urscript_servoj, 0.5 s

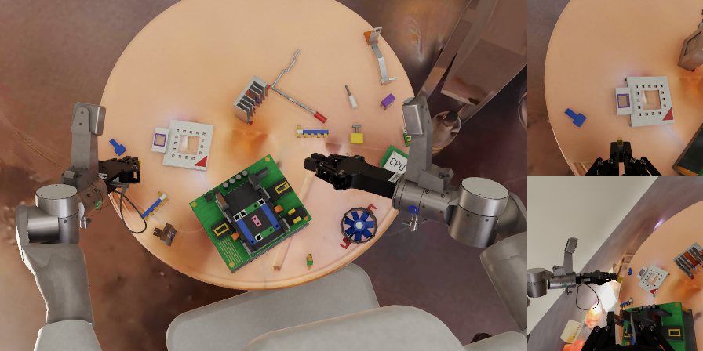R joints -29 22 2 -107 46 30 31, 343 -126 263, 61 73 -31, 33 -59 -74, 19. L joints -11 14 12 -69 1 41 -34, 482 168 94, 42 -42 -80, -47 -86 21, 6. Camera 113 32 1304, 22 -7 -97, -30 -95 0
servoj([-0.5137, 0.3764, 0.0379, -1.8658, 0.8095, 0.5287, 0.5460]) # right
rq_move(186) # right
servoj([-0.1896, 0.2362, 0.2162, -1.1971, 0.0192, 0.7114, -0.5852]) # left
rq_move(234) # left

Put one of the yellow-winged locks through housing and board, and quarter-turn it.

servoj([-0.0760, 0.2849, -0.1356, -1.3177, 0.9884, 0.6281, 0.9206]) # right
rq_move(188) # right
servoj([-0.0816, 0.1784, 0.0116, -1.2845, -0.2980, 0.7418, -0.8616]) # left
rq_move(255) # left
